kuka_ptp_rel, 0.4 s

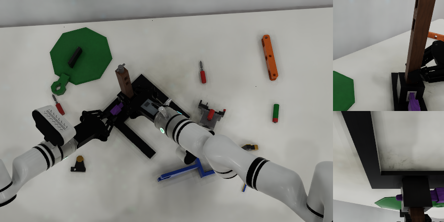R joints 38 118 -143 -53 -43 10 -90, 459 59 74, 65 57 -50, -66 75 0, 20. L joints -30 -100 156 37 -14 34 -41, 417 113 29, 54 -61 -58, -75 -66 0, 13. Camera 111 -3 1038, 29 -3 -96, -9 -100 0

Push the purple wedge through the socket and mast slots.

R: GRIP(0.0)
L: PTP_REL {A1 -0.90, A2 -0.81, A3 0.01, A4 -1.16, A5 -0.04, A6 0.03, A7 -0.61}
L: GRIP(0.0)
